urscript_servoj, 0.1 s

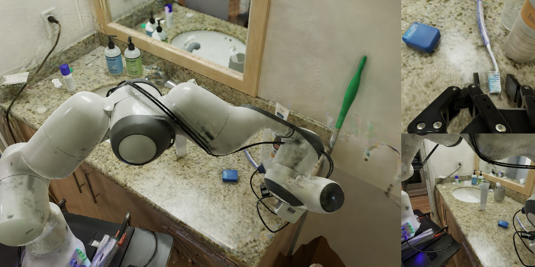R joints -60 45 -13 -89 56 108 46, 363 -559 16, 59 37 -72, 53 -85 -1, 42. Camera -371 -501 952, 69 16 -71, 23 -97 0
servoj([-1.0550, 0.7824, -0.2276, -1.5470, 0.9710, 1.8902, 0.8016])
rq_move(133)

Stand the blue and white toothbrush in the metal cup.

servoj([-1.0586, 0.8175, -0.2219, -1.5152, 0.9769, 1.8914, 0.7992])
rq_move(134)
